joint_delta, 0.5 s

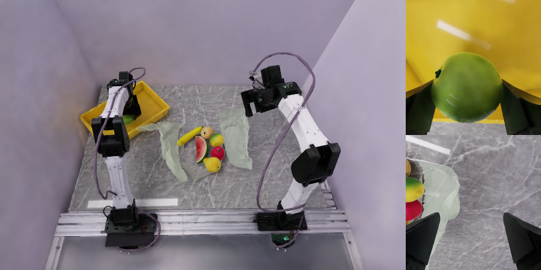R joints 12 105 105 -58 -2 -8, 422 -211 218, 51 14 -85, 34 -94 5, 86. L joints 5 135 121 -62 -18 -13, 476 393 71, 20 33 -92, 37 -90 -24, 79. Camera -145 56 970, 51 -4 -86, -2 -100 4

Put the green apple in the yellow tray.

L499502470535489492475
